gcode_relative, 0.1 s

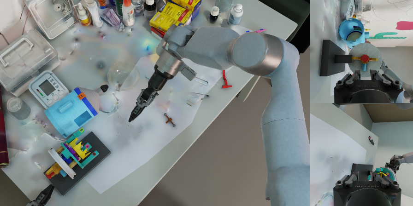R 475 -143 122, -23 84 -49, -23 44 87, 30. L 440 184 121, 38 -92 -2, 1 -1 100, 25. Camera 126 24 1280, 28 -21 -94, -59 -81 0

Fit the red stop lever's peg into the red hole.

T1 G91 G1 X-3.3 Y-21.8 Z-0.3 A-3.4 B-1.3 C2.4 S24.1
T2 G91 G1 X0.0 Y0.0 Z0.0 A0.0 B0.0 C0.0 S25.7
